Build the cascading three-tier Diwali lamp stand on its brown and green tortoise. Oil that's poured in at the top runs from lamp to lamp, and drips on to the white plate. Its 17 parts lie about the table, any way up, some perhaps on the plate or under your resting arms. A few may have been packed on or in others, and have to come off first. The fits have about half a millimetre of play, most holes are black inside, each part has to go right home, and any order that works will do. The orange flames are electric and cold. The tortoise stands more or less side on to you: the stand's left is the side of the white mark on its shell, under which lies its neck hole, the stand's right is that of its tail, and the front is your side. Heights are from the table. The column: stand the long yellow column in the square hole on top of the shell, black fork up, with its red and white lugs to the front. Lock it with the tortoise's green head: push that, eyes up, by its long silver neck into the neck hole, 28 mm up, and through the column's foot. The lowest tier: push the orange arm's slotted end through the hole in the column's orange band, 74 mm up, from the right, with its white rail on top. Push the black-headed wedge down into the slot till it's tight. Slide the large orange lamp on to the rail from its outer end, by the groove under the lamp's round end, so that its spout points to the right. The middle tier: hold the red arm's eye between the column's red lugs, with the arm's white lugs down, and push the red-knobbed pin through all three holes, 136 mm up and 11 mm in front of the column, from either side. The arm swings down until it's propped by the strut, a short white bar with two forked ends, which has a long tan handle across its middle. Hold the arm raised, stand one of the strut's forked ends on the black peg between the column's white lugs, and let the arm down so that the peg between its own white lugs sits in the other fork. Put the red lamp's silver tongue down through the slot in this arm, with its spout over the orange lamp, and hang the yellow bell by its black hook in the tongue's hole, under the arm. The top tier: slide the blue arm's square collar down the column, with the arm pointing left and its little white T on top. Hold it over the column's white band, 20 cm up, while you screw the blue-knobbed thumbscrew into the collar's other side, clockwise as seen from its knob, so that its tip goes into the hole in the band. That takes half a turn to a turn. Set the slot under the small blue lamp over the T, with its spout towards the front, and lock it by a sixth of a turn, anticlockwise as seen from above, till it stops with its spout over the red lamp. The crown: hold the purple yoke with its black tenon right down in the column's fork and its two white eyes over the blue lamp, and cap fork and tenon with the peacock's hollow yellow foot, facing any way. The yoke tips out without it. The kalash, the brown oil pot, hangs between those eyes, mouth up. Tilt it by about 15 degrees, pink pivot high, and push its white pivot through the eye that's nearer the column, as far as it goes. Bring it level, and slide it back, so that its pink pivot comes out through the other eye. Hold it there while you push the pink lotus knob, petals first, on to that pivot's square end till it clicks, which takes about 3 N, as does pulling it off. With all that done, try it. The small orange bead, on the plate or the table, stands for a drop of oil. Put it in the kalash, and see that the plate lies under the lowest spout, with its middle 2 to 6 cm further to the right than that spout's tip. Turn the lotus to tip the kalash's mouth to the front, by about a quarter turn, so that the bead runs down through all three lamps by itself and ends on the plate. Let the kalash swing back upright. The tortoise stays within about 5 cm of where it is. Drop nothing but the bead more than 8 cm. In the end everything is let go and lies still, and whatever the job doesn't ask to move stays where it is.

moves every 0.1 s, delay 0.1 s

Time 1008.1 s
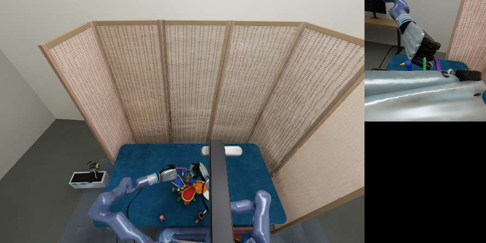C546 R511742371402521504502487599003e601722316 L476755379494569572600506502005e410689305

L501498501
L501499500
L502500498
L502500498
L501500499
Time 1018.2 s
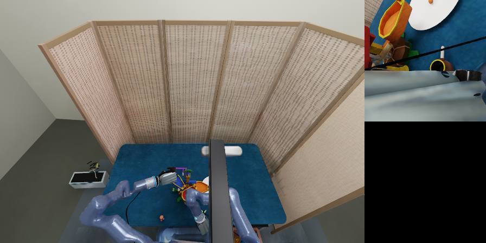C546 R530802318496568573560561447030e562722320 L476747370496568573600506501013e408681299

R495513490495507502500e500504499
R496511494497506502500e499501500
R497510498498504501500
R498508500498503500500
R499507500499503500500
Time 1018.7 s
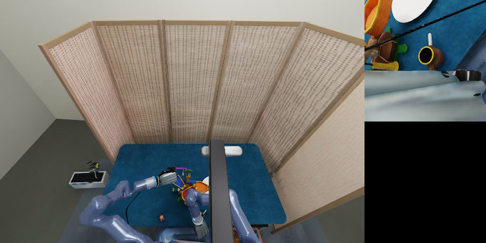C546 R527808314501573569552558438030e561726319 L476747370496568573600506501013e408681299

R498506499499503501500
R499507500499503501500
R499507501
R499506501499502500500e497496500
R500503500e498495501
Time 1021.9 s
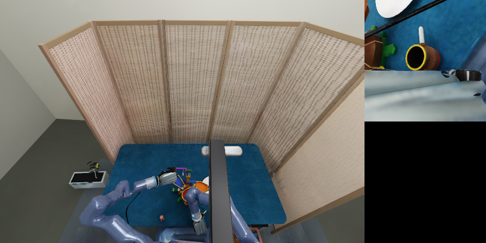C546 R527820320503574567549557434013e557728317 L476747370496568573600506501013e408681299

R500482499
R500477499
R499485500
R500494500e498492501
Re498494501
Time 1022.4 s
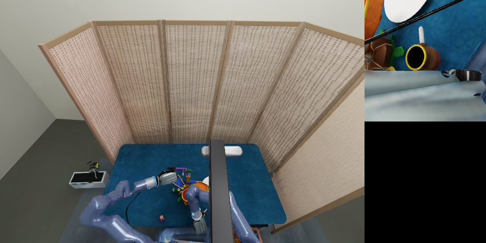C546 R527813320503574567549557434013e558724319 L476747370496568573600506501013e408681299

hold
hold
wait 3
R505481502500508500491
R511462505500516500491
R515460507500520500491
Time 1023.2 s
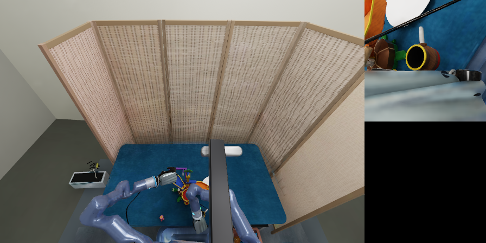C546 R528808320509574567544557431013e561720320 L476747370496568573600506501013e408681299

R515466506500520500491
R514474506499519501491
R514479506499520501491
R515486506500520500491
R514489507500520501491
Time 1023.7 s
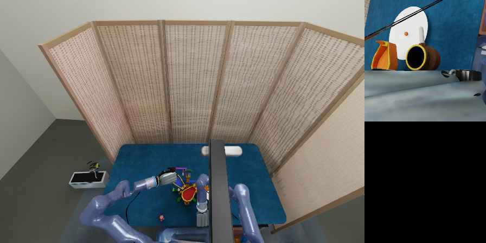C546 R536793323532574559517557420013e575712323 L476747370496568573600506501014e408681299

R514493507500520501491
R514496507500520500491
R514500506500520500491
R514503507500520501491
R514507507500520501491
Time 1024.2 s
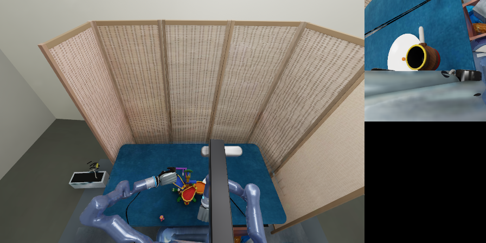C546 R543791327550574545488558419013e587711322 L476747370496568573600506501014e408681299

R514510507500521501491
R514515506500521500491
R515519507500520500491
R515525507500520500491
R516531507500521500491
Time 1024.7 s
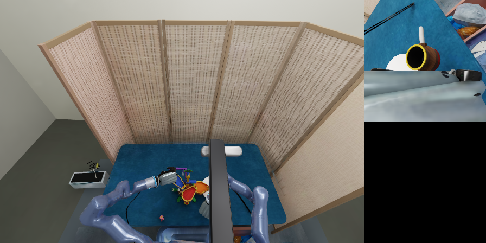C546 R550798330562574524460557429013e597714319 L476747370496568573600506501014e408681299

R513532506500517500491
R509528504500512500491
R506523502500509500491
R505518502500507500491
R504513502500506500491
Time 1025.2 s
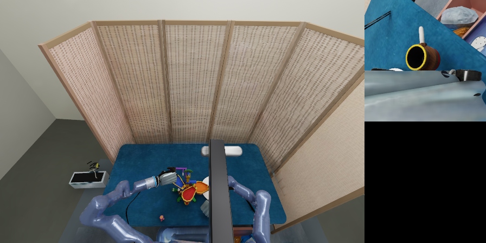C546 R555810332566574510445557439013e602721316 L476747370496568573600506501014e408681299

R502511501500503500491
R502511500
R501510499
R501508499
R501508500
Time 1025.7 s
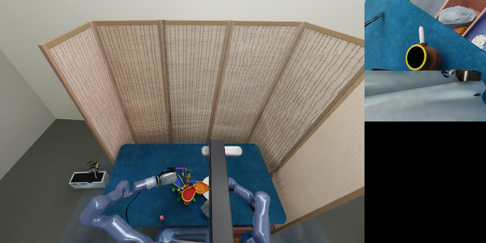C546 R556816333567574508443558442013e602725315 L476747370496568573600506501014e408681299

R501508500
R501507500
R500504500
R501502500
hold
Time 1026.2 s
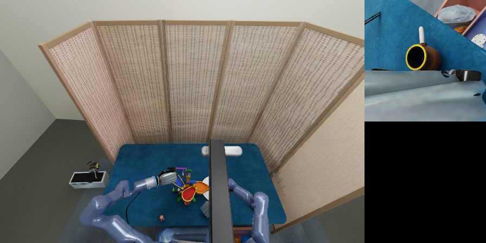C546 R556819333567574507443558442013e601726315 L476747370496568573600506501014e408681299

hold
R501504500
R501507501498500499491
R501506501
R499503499
R499504498
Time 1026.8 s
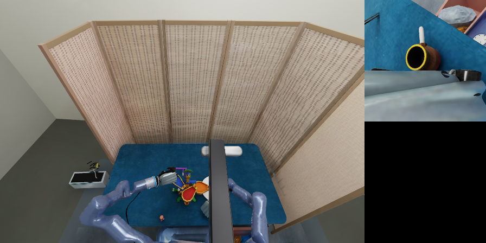C546 R556821333567574506443557441013e600728315 L476747370496568573600506501014e408681299

R500500500
hold
hold
hold
R500499500500500500516
R500499500500500500516
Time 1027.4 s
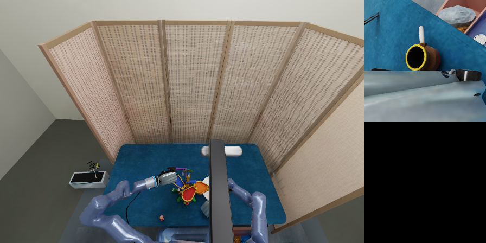C546 R556821334567574506443557441013e599728315 L476747370496568573600506501014e408681299

R500500500500500500513
hold
hold
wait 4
R499496500
R498491500
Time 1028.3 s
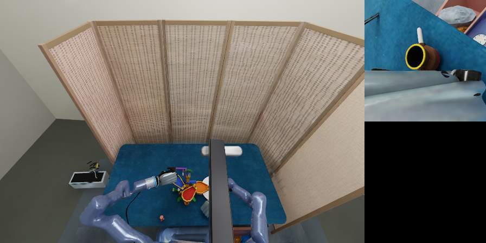C546 R556821334567574506443557441020e599728315 L476747370496568573600506501014e408681299

R495485500
R494481499
R492477499
R491475500
R493485501
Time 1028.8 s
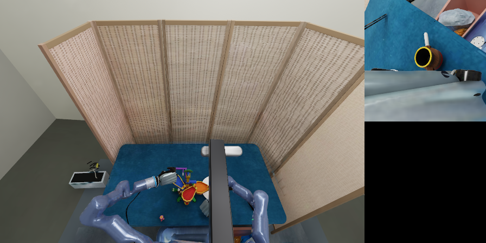C546 R554813333568573506443557441020e600723316 L476747370496568573600506501014e408681299

R498495500
hold
hold
hold
hold
R504500500498502507533
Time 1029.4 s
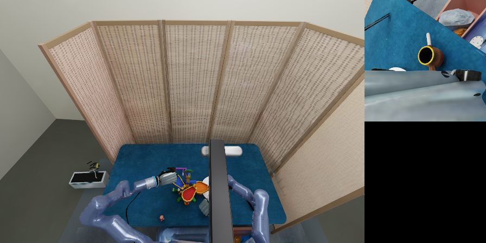C546 R552809333567574506443557441020e601721316 L476747370496568573600506501014e408681299

R507499499496504514533
R511497498494506516519
R510495496494506517505
R511493495494506517500
R512491493494506517500
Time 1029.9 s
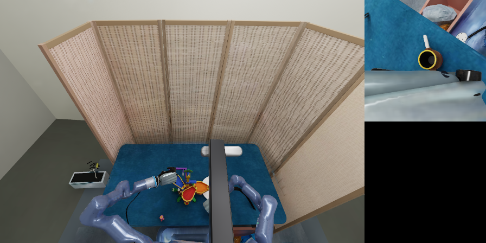C546 R556808333550586499429540442050e609726311 L476747370496568573600506501014e408681299

R509495494495504512500
R506501495497502507500
R503503497498501505500
R505503497498502505500
R503502498499501503500
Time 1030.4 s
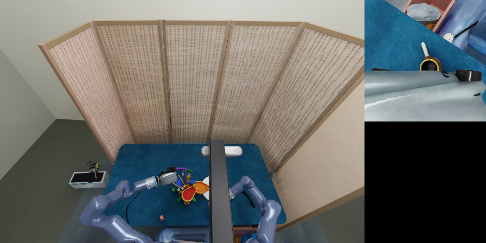C546 R561807331532594490420522444050e612731306 L476747370496568573600506501014e408681299

hold
hold
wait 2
R501506500500500500505
R503513499500500500505
R505516498
